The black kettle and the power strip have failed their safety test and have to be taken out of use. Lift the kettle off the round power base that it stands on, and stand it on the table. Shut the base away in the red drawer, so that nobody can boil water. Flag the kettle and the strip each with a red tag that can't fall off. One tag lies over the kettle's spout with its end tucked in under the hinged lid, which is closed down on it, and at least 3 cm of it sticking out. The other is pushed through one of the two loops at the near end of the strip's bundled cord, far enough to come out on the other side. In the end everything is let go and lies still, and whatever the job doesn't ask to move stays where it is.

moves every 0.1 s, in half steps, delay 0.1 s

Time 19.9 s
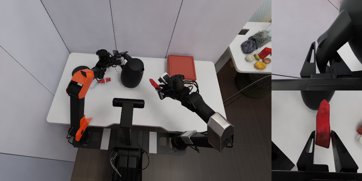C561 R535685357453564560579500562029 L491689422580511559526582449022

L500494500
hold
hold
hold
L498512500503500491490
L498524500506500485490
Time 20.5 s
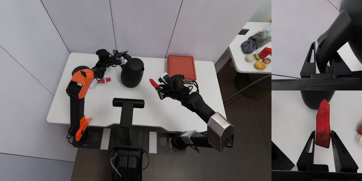C561 R535685357453564560579500562029 L491687422581507559529582451022

L500544500502500486490
L501564504496500490490
L501560504495500495490
L501548504
L501532504
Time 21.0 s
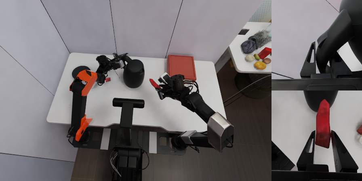C561 R535685357453564560579500562029 L491692422581496558537581454022

L499532504492498503490
L499530504492498503490
L500530502492498503490
L498532502492498503490
L499532504492498503490
L500528502494500503490
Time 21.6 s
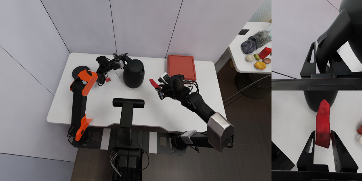C561 R535685357453564560579500562029 L490693422580496559538581455022

L500524502494500503490
L502522500494500503490
L502520500494502503490
L502516500
L502510500
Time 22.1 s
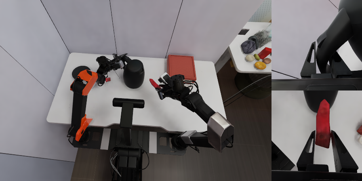C561 R535685357453564560579500562029 L490694423580497559537581454021

L502508500
L502506498
L502506498
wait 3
L500500500500500500535
L500500500500500500535
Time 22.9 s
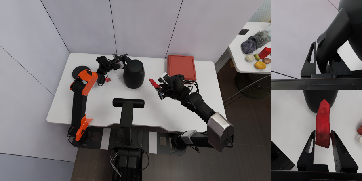C561 R535685357453564560579500562029 L490694422581497558536581453027

L498500502500498500528
L498500502500498500509
hold
hold
hold
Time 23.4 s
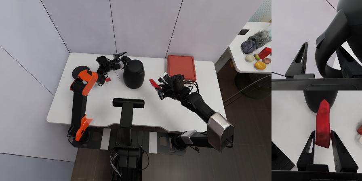C561 R535685357453564560579500562029 L491694422581497558536581453053

hold
hold
L482500489
L463500476
L443488451492494499500
L428472435482490499500
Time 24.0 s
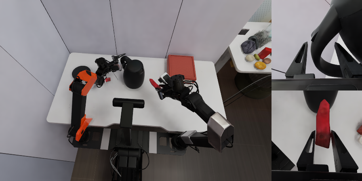C561 R535685357453564560579500562029 L485697418581501559536579450053

L458442432464482500500
L488418441449476499500
L518398440449478497500
L525396445453478496500
R493500517500496500490 L545420456449478497500
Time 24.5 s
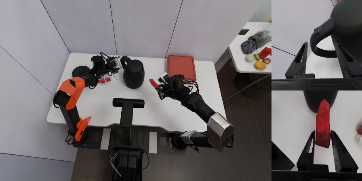C561 R534685357452564560578500563029 L483684404565535567551545427053

R486500535500492500490 L561444465447478499500
R487504543500494498490 L582474480449480501500
R487508545498496498490 L592500492449482501500
R493506528 L577518501462488501500
R499504516 L558524506472492503500
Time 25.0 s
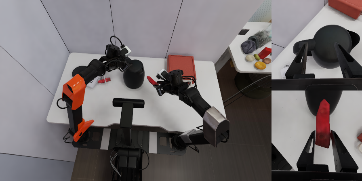C561 R531685363449565557575500567029 L499678398555560558565514425053

R501504506 L532520507486496502500
R501500504 L515512507
L505508503
hold
hold
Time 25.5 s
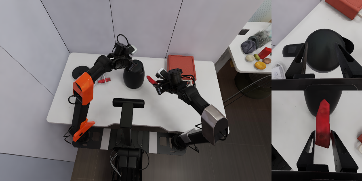C561 R531685364449565557575500566029 L502680399554563556565512425053

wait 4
L504502497500500500540
L507506493500498500540
L509512492500498500527
L507516491498500500509
L501520496
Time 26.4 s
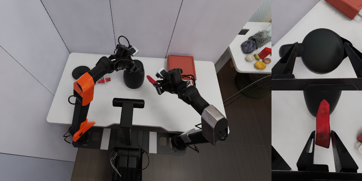C561 R531685364449565557575500566029 L503684398553563556566511426092

L500526498
L499524496
L501518494
L501518494
L501518494
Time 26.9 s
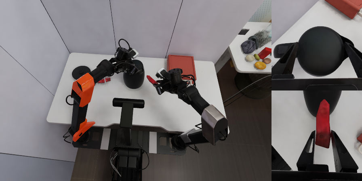C561 R531685364449565557575500566029 L504687397554562557566511426092

L496514499
L492506503
L491504506500502502500
L489504508
L491494508505504503500
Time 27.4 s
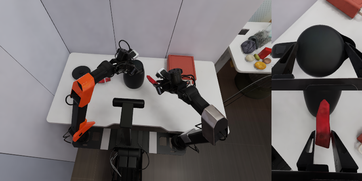C561 R531685364449565557575500566029 L504688398555562557565511425092

L493486507511508504500
L493480507515510506500
L493474507515510504500
L493470509517510503500
L493470509519510503500
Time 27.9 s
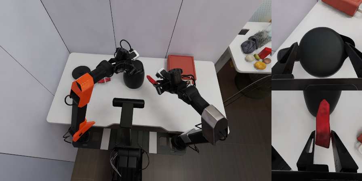C561 R531685364449565557575500566029 L504684398558558557555523420092

L493468509519510503500
L492466510519510503500
L492470510519510503500
L490470512521510503500
L490472512519508503500
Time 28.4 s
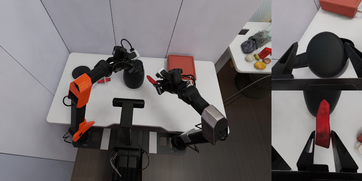C561 R531685364449565557575500566029 L505678398563551559546536419093

L490478510515508504500
L490488510509504503500
L489492508
L489496508
L489498508
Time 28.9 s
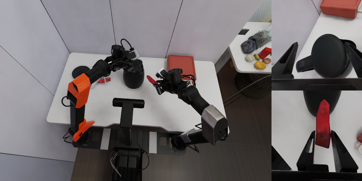C561 R531685364449565557575500566029 L505676399565549559542541419093

L489496508
L489496508
L491498508
L495500505
L498502502
L498502502
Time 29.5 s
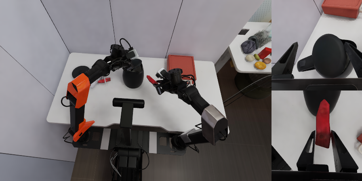C561 R531685364449565557575500566029 L504675400564548560543542420093

hold
R488500512
R478500524
R464504539
R457508544
R453510547
R453510547
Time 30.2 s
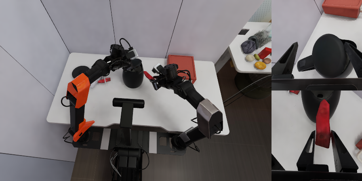C561 R524683374449563558575500566029 L503675400564548560543542420093

R455512546
R457512544
R467516532
R475520521
R487514508 L508502490
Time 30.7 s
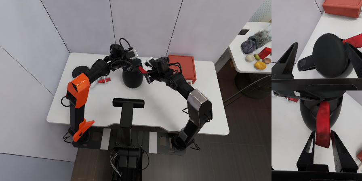C561 R517686382450565557575500566029 L503675400564548560543542420093

R492506501 L514504485
R496502499 L511500480
R496502499 L506492475
R497500496 L490474467
R497500496 L477460461
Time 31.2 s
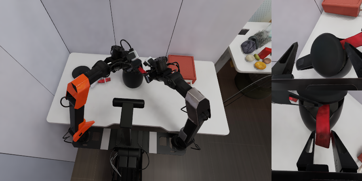C561 R516686382450565557575500566029 L502674397563549561543543421093

L475460464
L478464469
L491480481
L500490488
L503498493
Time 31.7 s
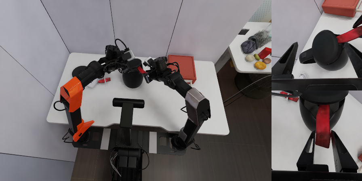C561 R516686382449565557575500566029 L499669393563548561543543421093

L503500493
L503498493
L505498493
L505498495
L502498498
L502498498
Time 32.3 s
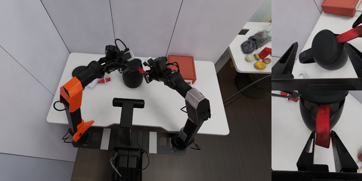C561 R516686382449565557575500566029 L499669392563548560543543421093

hold
hold
R500500500500500500517 L484498489500500500460
R500500500500500500517 L468496479500500500460
R500500500500500500514 L433496465500496498470
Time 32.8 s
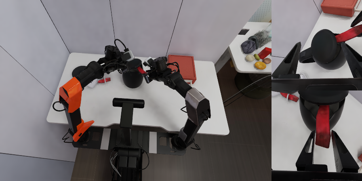C561 R516686382449565557575500566044 L495670389563549559543542420058

L406494459500494498489
R514500485 L384508477493478495500
R527500469 L374522501488462492500
R563500453 L376544521483454493500
R592500446 L378554533481450493500
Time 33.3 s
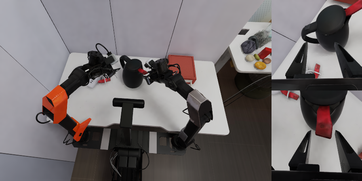C561 R522688375449566555574501567044 L468676388550553568564530430052

R620506488502506502500 L383560538479448494500
R629514531502508502500 L383564538477448494500
R634540550491524495500 L383560540477450494500
R631564544476538492500 L381562541477448494500
R621576532468548489500 L381570541475448494500
